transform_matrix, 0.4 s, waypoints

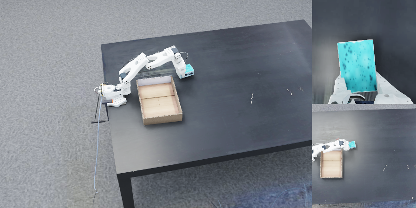R 304 73 34, 27 6 -96, 12 -99 -2, 41. Camera 8 -932 1066, 11 63 -77, 99 -17 0
matrix: 0.954 0.118 0.275 0.304 0.107 -0.993 0.057 0.073 0.280 -0.025 -0.960 0.034; gripper: 0.041

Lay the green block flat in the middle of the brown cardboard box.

matrix: 0.963 -0.094 0.252 0.280 -0.110 -0.993 0.051 0.056 0.246 -0.077 -0.966 0.077; gripper: 0.000
